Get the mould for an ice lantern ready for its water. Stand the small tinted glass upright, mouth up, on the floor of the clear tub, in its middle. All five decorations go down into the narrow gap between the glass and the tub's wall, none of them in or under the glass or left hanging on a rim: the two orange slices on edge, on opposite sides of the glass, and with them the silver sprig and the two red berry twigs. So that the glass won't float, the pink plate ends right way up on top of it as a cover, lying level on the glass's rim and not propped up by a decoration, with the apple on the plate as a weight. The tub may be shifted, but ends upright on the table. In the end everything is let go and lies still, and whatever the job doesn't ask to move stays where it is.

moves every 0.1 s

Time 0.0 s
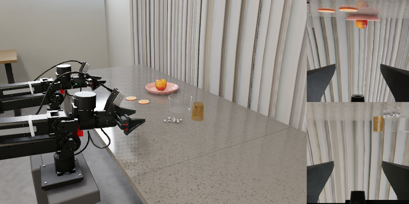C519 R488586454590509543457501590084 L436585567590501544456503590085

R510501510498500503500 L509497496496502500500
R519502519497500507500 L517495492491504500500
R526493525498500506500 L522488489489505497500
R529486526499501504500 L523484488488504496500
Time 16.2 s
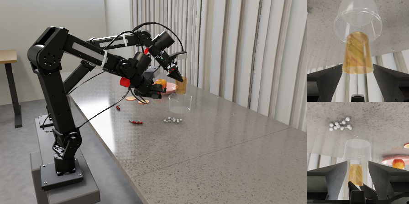C519 R504585501549563560420506559036 L531577535567574497503501600056

R502498500 L499506501
R501498500 L499507501
R501498500 L500507500
R501498500 L500506500
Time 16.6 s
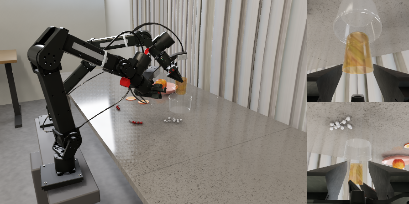C519 R504585501550563560420507559036 L531578535566575498503501600056

L499504500
hold
hold
L501495499
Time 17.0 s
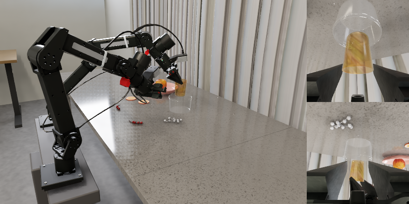C519 R504585501550562560420507560036 L531579535565576498503500600056

L501496499
hold
L499502500
hold
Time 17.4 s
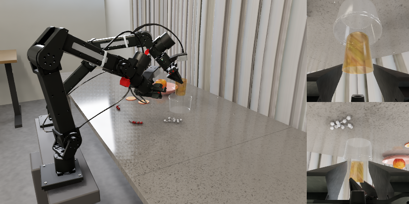C519 R504585501550562560420507560036 L531579535565576498503500600056

hold
L500498500
L500498500
L500498500
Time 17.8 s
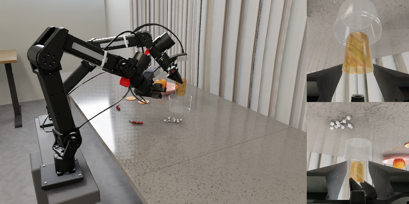C519 R504585501550562560420507560036 L531578535565576498503500600056

hold
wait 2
L501511500
L501522500
L501528499
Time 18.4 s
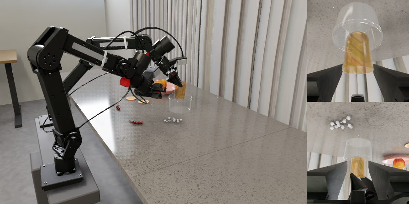C519 R504585501550562560420507560036 L530584535564576498503500600056

L502525499
L503515499
L503511499
L502510499
